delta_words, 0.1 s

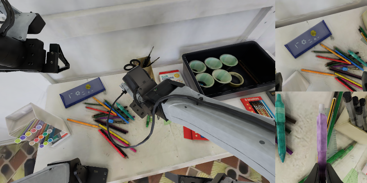R -2 467 224, -16 90 41, 70 -19 68, 10. L -258 246 239, 3 88 48, 100 0 -7, 98. Camera 567, -4 86 51, 100 4 0

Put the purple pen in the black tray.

R right 50 down 2 near 5 tipnear 1 cw 1 tipright 2 close 10 L right 3 down 4 near 1 cw 2
